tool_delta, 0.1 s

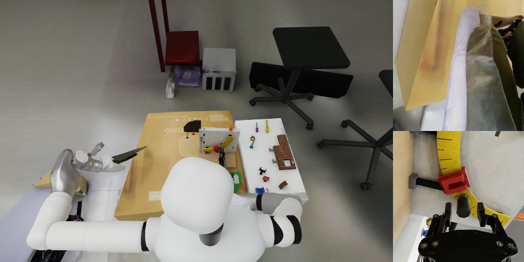R 127 1179 654, 4 0 100, -28 -96 2, 39. L -406 1137 527, 47 86 21, 83 -51 23, 70. Camera 1250, -1 83 56, 100 1 0

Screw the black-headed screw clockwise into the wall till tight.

R500499499500500500461 L500500500500500500500
